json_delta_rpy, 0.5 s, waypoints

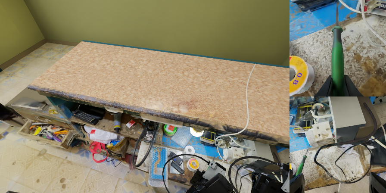R 105 -376 237, 52 -47 -71, -67 -74 0, 73. L 194 -287 43, 41 -60 -68, -82 -57 1, 13. Camera 128 22 733, 65 -18 -74, -27 -96 0

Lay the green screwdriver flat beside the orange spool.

{"right": {"position": {"x": 0.0, "y": 0.3, "z": 0.0}, "rotation": {"roll": 0.0, "pitch": -0.1, "yaw": 0.0}}, "left": {"position": {"x": 0.2, "y": -27.3, "z": -34.3}, "rotation": {"roll": 0.1, "pitch": -0.9, "yaw": 0.7}, "grip": 0.00}}
